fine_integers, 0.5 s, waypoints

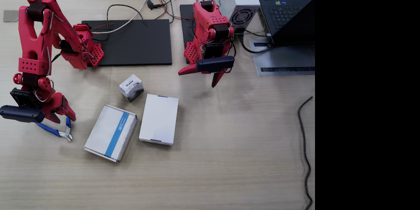R 208 -226 32, 29 -7 -96, 19 -97 12, 35. L 113 194 37, 43 6 -90, -16 99 -1, 115. Camera 347 28 511, -34 2 -94, 3 100 1
20783,-22606,3187,29984,3115,4298,3518,11315,19441,3660,-2231,26853,311,11520

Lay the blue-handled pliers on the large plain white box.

20211,-21786,1587,30090,3486,4034,0,11315,19449,3659,-2240,26852,313,11520
